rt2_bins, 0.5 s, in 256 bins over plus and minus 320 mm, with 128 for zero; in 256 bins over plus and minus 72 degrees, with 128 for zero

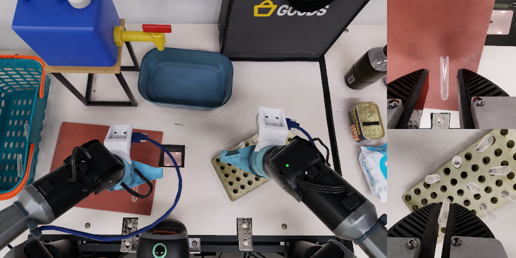R 217 -160 244, 22 3 -98, -9 -99 -5, 9. L 180 122 197, 4 -1 -100, 1 -100 1, 32. Camera 112 -23 849, 28 0 -96, 0 -100 0

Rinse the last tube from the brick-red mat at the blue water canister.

0 128 128 128 128 128 128 255 129 127 128 128 128 128 170
